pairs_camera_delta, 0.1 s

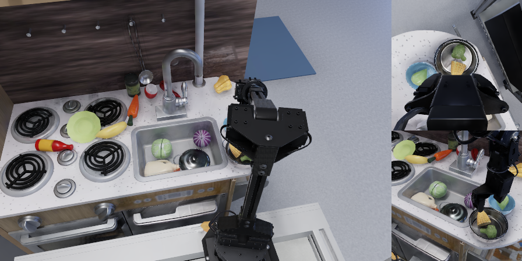R 118 6 774, 1 63 78, -32 74 -60, 49. Camera 711, 0 -62 -79

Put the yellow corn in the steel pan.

position x=+0 y=-2 z=-1 rotation rx=+0.4 ry=+0.0 rz=+0.0 grip=+1
